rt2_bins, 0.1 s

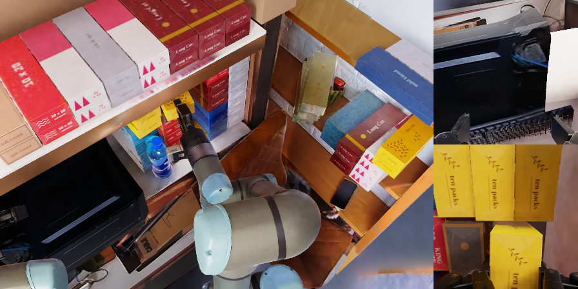R 556 -197 369, 100 -4 -2, 2 0 100, 46. L 375 317 423, 47 2 -88, -1 100 2, 88. Camera -128 0 1235, 50 -24 -84, -43 -90 0

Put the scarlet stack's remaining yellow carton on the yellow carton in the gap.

0 118 127 135 128 133 128 239 128 128 128 128 128 128 0
